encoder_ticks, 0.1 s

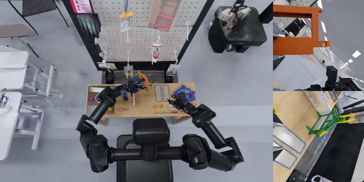R joints 25 -54 -6 -136 -44 45 10, 368 -227 242, 59 49 -64, 64 -77 0, 37. L joints -26 32 -43 -87 6 -39 -28, 444 -21 388, 21 -96 16, -67 -26 -70, 30. Camera 63 48 1354, 32 -1 -95, -3 -100 0
2334,1437,1977,498,1542,2560,2156,37,1749,2409,1558,1062,2114,1604,1734,30

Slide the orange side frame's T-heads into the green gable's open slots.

2334,1437,1977,498,1542,2560,2156,37,1802,2397,1567,1047,2140,1610,1782,0
